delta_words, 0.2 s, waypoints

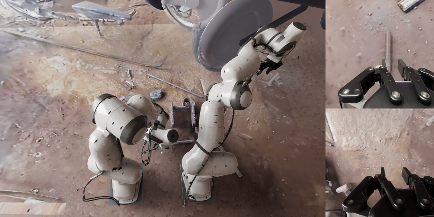R 653 925 751, -1 100 0, 100 1 1, 46. L -27 1229 389, -25 94 22, 58 -3 81, 32. Camera 1269, 1 89 46, 100 -1 0

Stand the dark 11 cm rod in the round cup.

R right 0 tipaway 0 L right 5 down 3 near 8 tipnear 1 tipright 1 close 1
